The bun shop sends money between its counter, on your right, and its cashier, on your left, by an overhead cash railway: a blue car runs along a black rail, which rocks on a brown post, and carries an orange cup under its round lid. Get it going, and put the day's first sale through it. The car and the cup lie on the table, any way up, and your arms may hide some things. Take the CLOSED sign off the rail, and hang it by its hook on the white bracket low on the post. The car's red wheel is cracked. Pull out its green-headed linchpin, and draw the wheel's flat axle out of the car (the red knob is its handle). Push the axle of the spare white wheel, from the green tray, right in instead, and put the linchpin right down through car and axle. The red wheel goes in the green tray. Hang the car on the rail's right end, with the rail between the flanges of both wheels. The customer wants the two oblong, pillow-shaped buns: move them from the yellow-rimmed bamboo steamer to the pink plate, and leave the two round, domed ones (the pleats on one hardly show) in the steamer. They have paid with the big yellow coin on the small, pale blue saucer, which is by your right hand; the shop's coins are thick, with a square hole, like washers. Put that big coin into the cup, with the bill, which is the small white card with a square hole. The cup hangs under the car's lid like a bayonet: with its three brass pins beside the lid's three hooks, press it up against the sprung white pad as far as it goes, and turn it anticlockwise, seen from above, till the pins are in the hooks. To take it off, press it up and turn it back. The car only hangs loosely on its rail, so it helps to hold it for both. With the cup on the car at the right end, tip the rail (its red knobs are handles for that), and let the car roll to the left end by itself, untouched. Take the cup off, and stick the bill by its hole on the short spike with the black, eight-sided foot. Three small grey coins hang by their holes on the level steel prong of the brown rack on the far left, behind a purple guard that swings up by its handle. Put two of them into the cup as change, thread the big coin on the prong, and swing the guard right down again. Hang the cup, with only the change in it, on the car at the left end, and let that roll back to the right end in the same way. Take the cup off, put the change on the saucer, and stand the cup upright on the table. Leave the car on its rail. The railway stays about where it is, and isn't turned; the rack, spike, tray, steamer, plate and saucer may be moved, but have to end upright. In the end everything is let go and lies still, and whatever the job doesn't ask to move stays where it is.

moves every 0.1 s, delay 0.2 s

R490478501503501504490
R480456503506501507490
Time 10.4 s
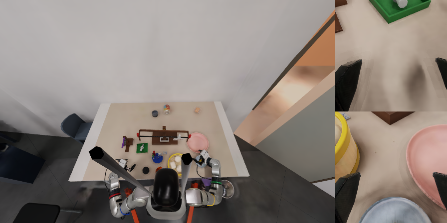C551 R558754344436550558566497575083e576731272 L430762333543552574589492454083e429732256

R473440503508501510485
R472436503508501511490
R470436504508501511485
R469437504508502511489
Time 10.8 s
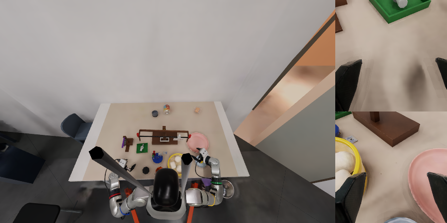C551 R551737345433539563568497574066e577730273 L430762333543552574589492454083e429732256

R467441507508502512485
R465445508508501513490
R462451512508501513485
R461453514508502513489
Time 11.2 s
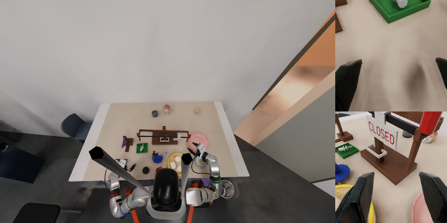C551 R539714349431521569570496571047e575728281 L430762333543552574589492454083e429732256

R474474509503501508494
R488493503
R497504501
R497502500
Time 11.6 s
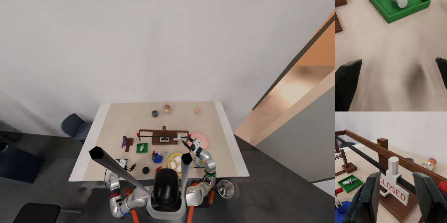C551 R530702353431508572572499570037e571729292 L430762333543552574589492454083e429732256

R497501500
R497501500
R498501500
hold
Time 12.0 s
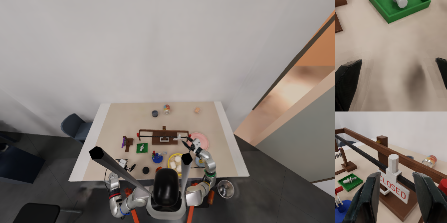C551 R530702353430508571572499570037e571728292 L430762333543552574589492454083e429732256

hold
hold
R493501506501500502500
R488502511502500503500
R487502514503501504500
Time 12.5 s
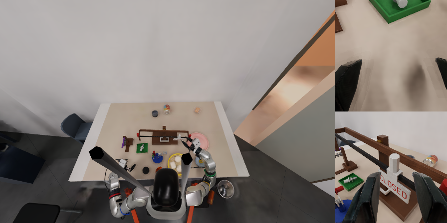C551 R529703353430509571571500571037e570729292 L430762333543552574589492454083e429732256

R490503513503502502500
R492501510503502501500
R494500509
R495499508
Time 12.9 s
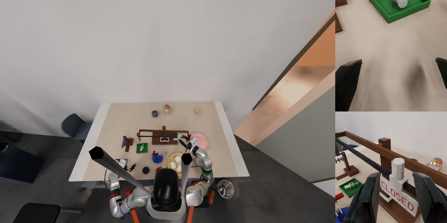C551 R524704357429505571571502571037e567731294 L430762333543552574589492454083e429732256

R495499508
R495499507
R495499507
R497499505
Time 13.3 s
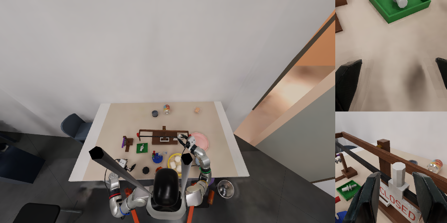C551 R522705359430504571571501570037e565731296 L430762333543552574589492454083e429732256

R499499503501501500463
R500498502501501500463
R500498501501501500478
R500498501501500500487
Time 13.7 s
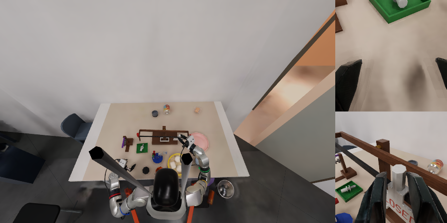C551 R522705360430504571571502570014e565731297 L430762333543552574589492454083e429732256

R500498500501500500487
R500499501501500500487
hold
hold
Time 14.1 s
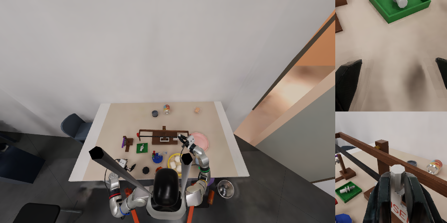C551 R522705361430504572572501570014e565731297 L430762333543552574589492454083e429732256

hold
hold
R500489498
R500478496
R498488483499501499490
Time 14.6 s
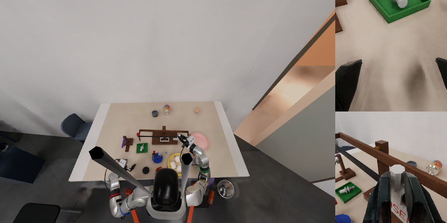C551 R521704361430504571571501570014e564731297 L430762333543552574589492454083e429732256

R495505471
R494513473
R488520487498499498490
R484529500497500497490
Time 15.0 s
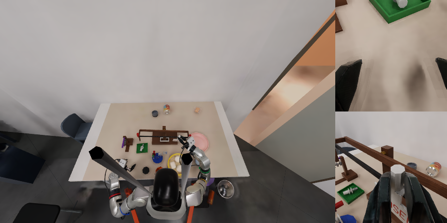C551 R520702354431504572572500569014e564731297 L430762333543552574589492454083e429732256

R480537505496501496490
R480536508497501495490
R478536508497501495490
R478537508497501496490
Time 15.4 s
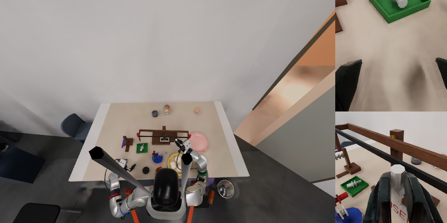C551 R514712355431509572572501569014e561736294 L430762333543552574589492454083e429732256

R477536509
R475534511500499499490
R475530511
R483521507
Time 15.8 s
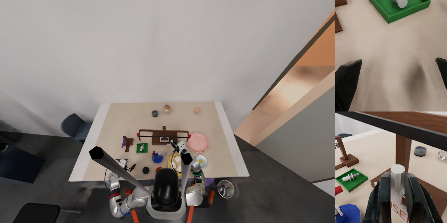C551 R506724359432512573573501568014e557740292 L430762333543552574589492454083e429732256

R485516505501499500490
R486514505501499501490
R486514505
R488512504501499501490
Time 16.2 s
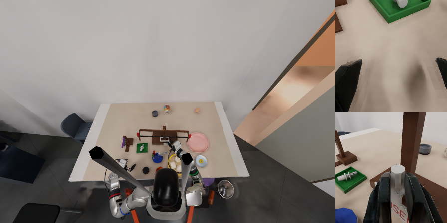C551 R501730362432511572573500569014e553742292 L430762333543552574589492454083e429732256

R490509503
R491507502
R492506501501498501490
R492504501
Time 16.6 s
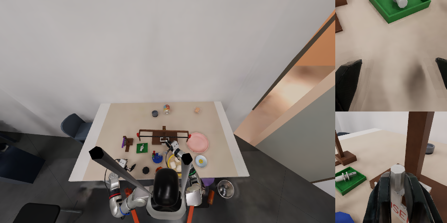C551 R498734364432511572573500569014e550743292 L430762333543552574589492454083e429732256

R491504501
R491503501
R494501500
R496499499
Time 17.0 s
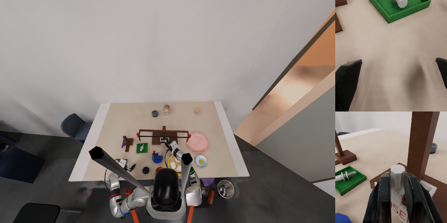C551 R496736365431510572572501569014e549743292 L430762333543552574589492454083e429732256

R497498498
R497498498
R497498498
R498498498
R498498499
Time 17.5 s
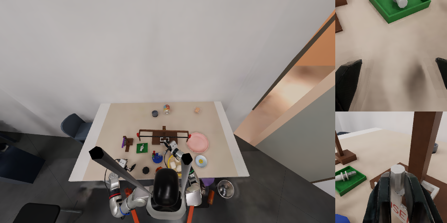C551 R495737365431510571572500570014e549743292 L430762333543552574589492454083e429732256

R499498499
hold
hold
hold
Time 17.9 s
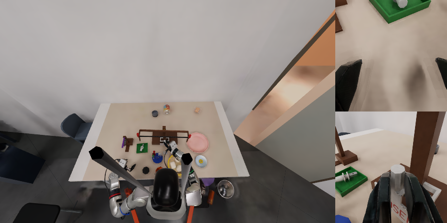C551 R495736365430509571571500570014e548743293 L430762333543552574589492454083e429732256

hold
R500503508498500498490
R499504515496500497490
R500507517495500496490
R501512513494501497490
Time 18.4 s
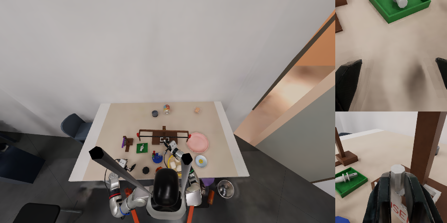C551 R494735367430510571571499571014e548743294 L430762333543552574589492454083e429732256

R502512510496501498490
R501511508497501499490
R501508505
R501507502
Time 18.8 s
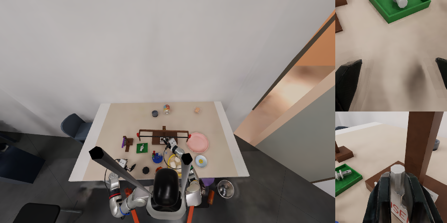C551 R494739370430516570571501570014e547741297 L430762333543552574589492454083e429732256

R501508500
R500508499
R500506500
R500503500
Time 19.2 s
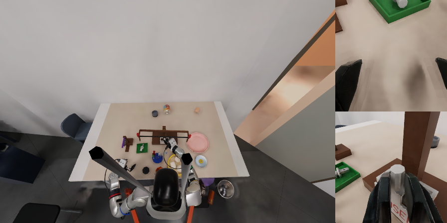C551 R494741371431516570571501570014e547741297 L430762333543552574589492454083e429732256

R500502500
hold
hold
hold
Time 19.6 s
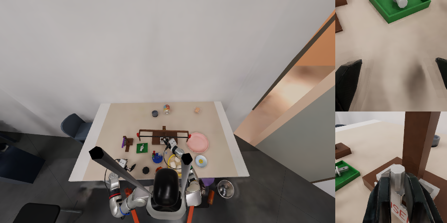C551 R494742371431516570571501570014e546741297 L430762333543552574589492454083e429732256

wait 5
R500500500500500500516
R500500500500500500516
R500500500500500500513
hold
hold
hold
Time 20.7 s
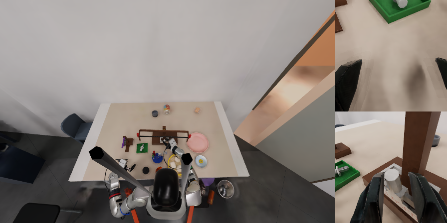C551 R494742371431516570571501570028e546741297 L430762333543552574589492454083e429732256

hold
hold
hold
hold
hold
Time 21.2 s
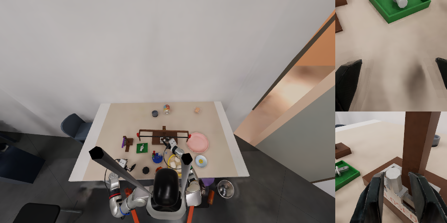C551 R494742371431516570571501570028e546741297 L430762333543552574589492454083e429732256

hold
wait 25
R510498489 L507495501500506501500
R519495478 L515491503500512503500
R523490473 L519489504500515503500
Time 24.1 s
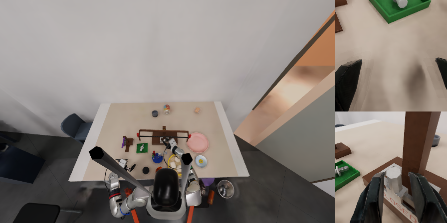C551 R495742370431516570571501570028e548742295 L430762333544552573588492453083e429732257

R514486467502496503500 L521488504499515503500
R509489463503494504500 L520488504499516504500
R506489462504493504500 L520489504499515504500
R504488461505492505500 L520490503499515503500
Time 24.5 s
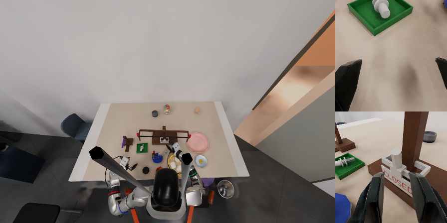C551 R502741358429516569570500571028e554744286 L437757334554555564578496438083e426729260

R503487460506492505500 L520490503499516503500
R503488462506492505500 L519490503499515504500
R501489476504495504500 L522489503498517504500
R500491490503498503500 L525486503498520505500
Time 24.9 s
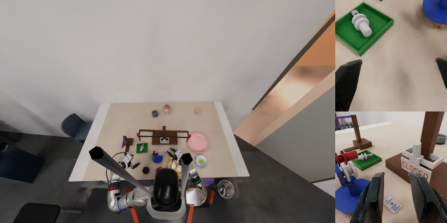C551 R504740345423510563563499577028e559745277 L443753336563557553565498424083e424726266

R500495497 L527484504498522505500
R500499499 L527485504498522505500
R501500499 L527487503497522505500
L525487503497522506500
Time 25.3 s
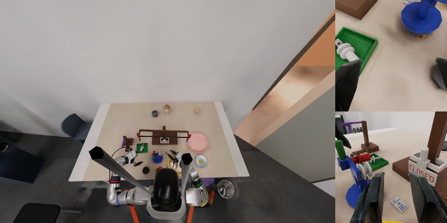C551 R503737342422507562562498578028e560745274 L453747337571561535543501410083e422722274

L515493501498514504500
L512496501497512504500
L513494502498512504500e501487518
L515490504499513504500e502485521
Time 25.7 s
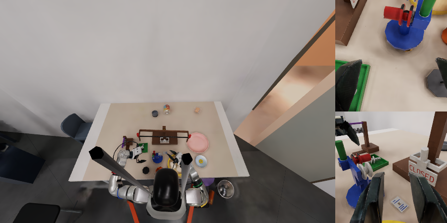C551 R504737342422507562562499578028e560745273 L461743338574565518523501403083e423719284

L509495501499508502500
L508496501498506501496
L507494502499506501496
L508492504501507501500
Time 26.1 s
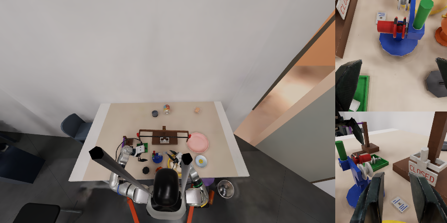C551 R504737342422506562562499578028e560745273 L465741338573568508510501401082e424716289

L506495503500506502500e502490510
L506494504500505502500e501487509
L507494503500505501500
L508495503500505500500
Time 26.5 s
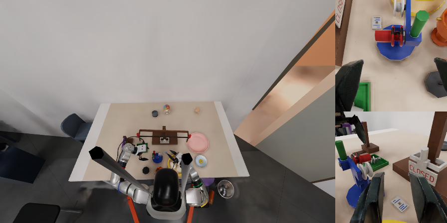C551 R504738342422507562562499578028e560745273 L467739339571570502502501400080e425714292

L504495503500503500500
L502496503
L500497503
L500496503
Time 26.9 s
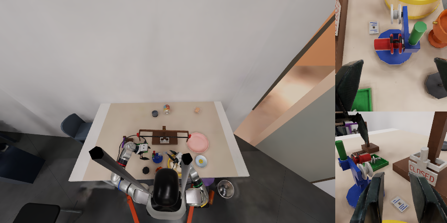C551 R504738342422507562562499578028e560745273 L469738339571570498497499400080e425712295

L500496503
L500496504
L500496503
L500498502
hold
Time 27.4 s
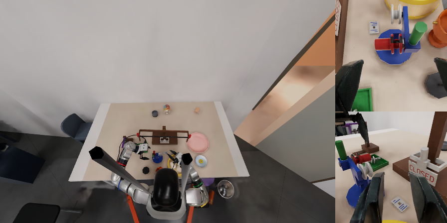C551 R504738342422507562562499578028e560745273 L469738339571570498497500400080e426712295

hold
L507505500
L512509500500499500500
L515512499
L512512499
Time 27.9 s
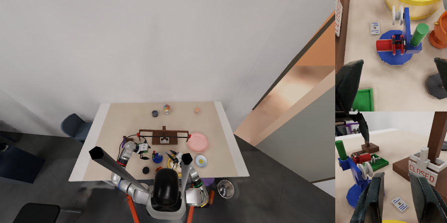C551 R504738342422507562562499578028e560745273 L471738339572570499498501400080e426713295

L510511499
L507510499e499497500
L507509499e499496499
L508508497
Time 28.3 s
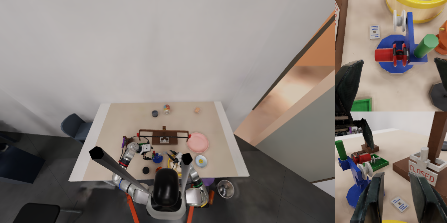C551 R504738342422507562562499578028e560745273 L474742340571570500499501400080e427714296

L508507498
L508506498
L506505498500500499460
L503503498500499500460
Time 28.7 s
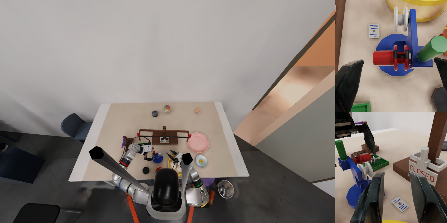C551 R504738342422507562562499578028e560745273 L476744339571570499499500400080e427714296

L501502498499499500460
L500502498499500500460
L500502498499500499460
L500502499499500499460
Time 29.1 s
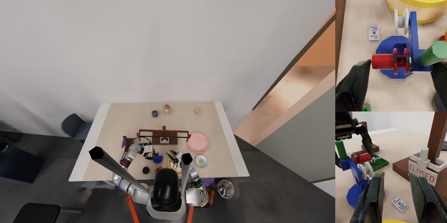C551 R504738342422507562562499578028e560745273 L477744339571571500499501400063e427714296

hold
hold
hold
hold
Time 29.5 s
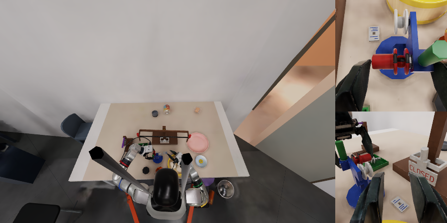C551 R504738342422507562562499578028e560745273 L477744339572570500499501400063e427714296

L500486499
L500471499
L501473499
L502482501
L502492501
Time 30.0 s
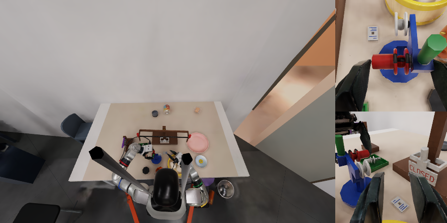C551 R504738342422507562562499578028e560745273 L477740339571571499500499400063e426712296

L502492502
L501492502
L502492502
L501494501
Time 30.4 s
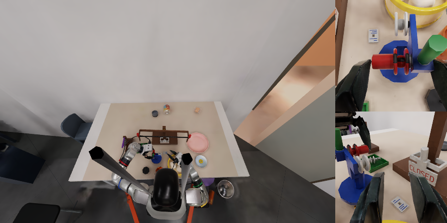C551 R504738342422507562562499578028e560745273 L477739339571570499500499400063e426711297

L501496501
hold
hold
hold
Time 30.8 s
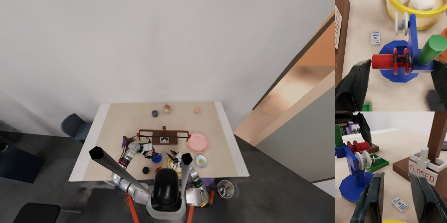C551 R504738342422507562562499578028e560746273 L477738339571570500500500400063e426711296

hold
R499490493506502500500 L506494502502496494490
R498481486512505501500 L511489505505492488490
R497474484518508501500 L515485506506489484490
R497471486521508502500 L516483507507489483490
R499476492521508499500 L516481507507489483490
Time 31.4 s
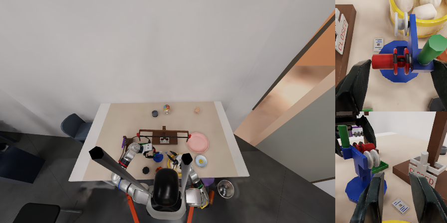C551 R503734339425500566566493575028e559746269 L480735340578562508507504400062e425712295

R501482498519508496500 L516482507507489483490
R502487503518508493500 L517481507507490482490
R503491506518508491500 L517481507508490482490
R505495510517508490500 L516481507508489482490
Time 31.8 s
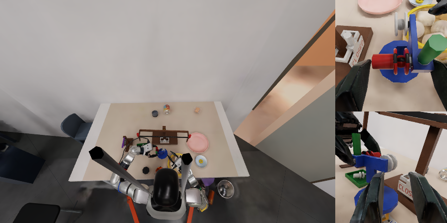C551 R504727338431486571572474564028e558747266 L486730342587544523521508403062e425716291

R506496513517508490500 L516481507508489483490
R503498509511505493500 L511487504505493489490
R503499508510505494505 L509489503505494490490
R504498508510505494505 L508491503504494490490
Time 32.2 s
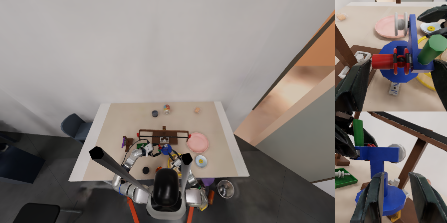C551 R506725342436481574573456552028e558747268 L491724345590524536535511407062e426722289

R504498509511505494500 L510491503504494489490
R502498506508503496500 L507493501503496493490
R502499505506503496500 L505495501503496494490
R502498505506503496500 L505496501502496494490
